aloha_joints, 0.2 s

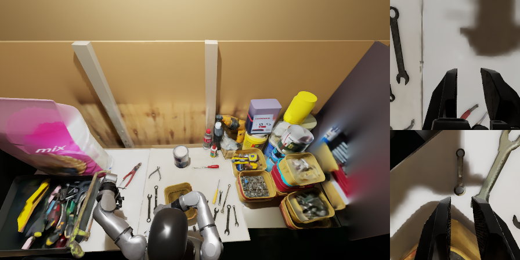R joints -107 -1 95 -6 39 42 46, 122 96 70, -17 8 -98, 49 87 -1, 18. L joints -115 73 -133 38 85 -83 35, 206 336 132, -18 -4 -98, -18 98 -1, 21. Camera -50 -61 1051, 66 0 -75, 3 -100 2
[-2.000, 1.281, -2.326, 0.665, 1.475, -1.448, 0.607, 0.26, -1.859, -0.015, 1.654, -0.099, 0.677, 0.739, 0.801, 0.22]

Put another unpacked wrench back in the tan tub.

[-2.000, 1.281, -2.326, 0.665, 1.475, -1.448, 0.607, 0.25, -1.782, 0.058, 1.717, -0.031, 0.641, 0.733, 0.750, 0.23]
